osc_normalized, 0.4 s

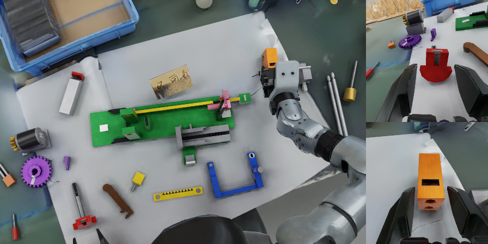R 351 -289 28, 84 -20 -50, -23 -97 0, 38. L 102 239 54, 98 9 -19, 4 -97 -25, 45. Camera 155 4 824, 17 -5 -98, -30 -95 0

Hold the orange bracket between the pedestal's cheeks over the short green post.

[0.004, -0.002, 0.003, 0.000, 0.000, 0.000, 0.04, 0.001, 0.001, 0.001, -0.002, 0.001, 0.000, -0.12]
